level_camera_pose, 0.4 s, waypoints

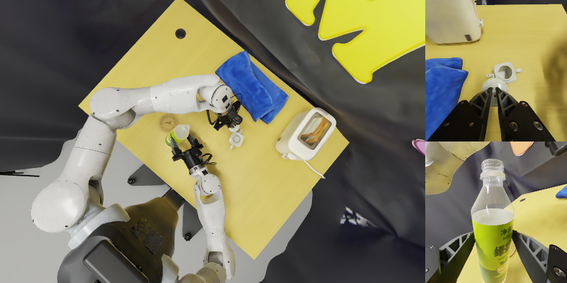R -152 761 69, -51 9 86, 75 54 38, 63. L 91 781 121, 35 88 -31, -67 0 -74, 7. Camera 905, 0 100 6, 100 0 0
R462690267449509586575554538063 L523695280535588469433500426007

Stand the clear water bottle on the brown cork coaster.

R458691270448510585579544543055 L524696277534588468432500427000
